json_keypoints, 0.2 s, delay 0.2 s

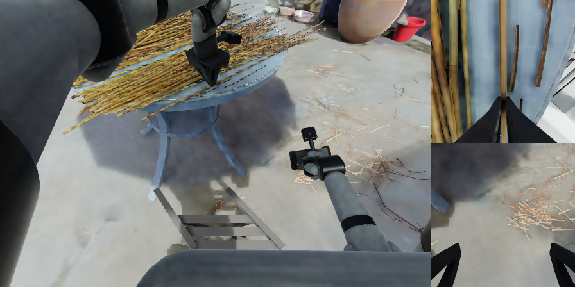R 592 -282 -287, 73 -13 -67, 3 -97 23, 89. L 608 73 14, 12 -13 -98, -72 -69 0, 5. Base. Camera 66 57 335, 69 0 -73, 1 -100 0
{"right": {"points": [504.2, -266.3, -206.9, 590.4, -228.9, -299.3, 593.9, -335.0, -274.8]}, "left": {"points": [593.1, 88.5, 131.7, 598.7, 64.8, 13.6, 616.8, 82.0, 13.6]}, "base": [0.0, 0.0, 0.000]}

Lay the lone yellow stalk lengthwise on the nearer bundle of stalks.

{"right": {"points": [504.2, -266.3, -206.9, 590.4, -228.6, -299.3, 593.9, -335.3, -274.7]}, "left": {"points": [595.5, 92.4, 190.8, 601.7, 70.3, 72.6, 616.1, 84.2, 72.4]}}
